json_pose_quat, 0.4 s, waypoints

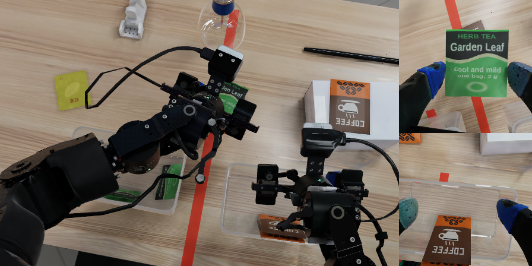R 260 -159 126, 46 7 -89, 12 -99 -1, 84. L 372 -12 118, 55 -17 -82, -28 -96 1, 64. Camera 53 -32 911, 30 6 -95, 18 -98 0
{"right": {"position": [0.260, -0.159, 0.126], "rotation": [0.020, -0.970, -0.056, -0.236], "gripper": 0.084}, "left": {"position": [0.372, -0.012, 0.118], "rotation": [0.048, 0.945, -0.131, 0.295], "gripper": 0.064}}

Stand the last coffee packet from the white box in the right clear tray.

{"right": {"position": [0.385, -0.238, 0.138], "rotation": [0.015, -0.937, -0.042, -0.347], "gripper": 0.085}, "left": {"position": [0.280, 0.102, 0.133], "rotation": [0.013, 0.991, -0.101, 0.084], "gripper": 0.059}}
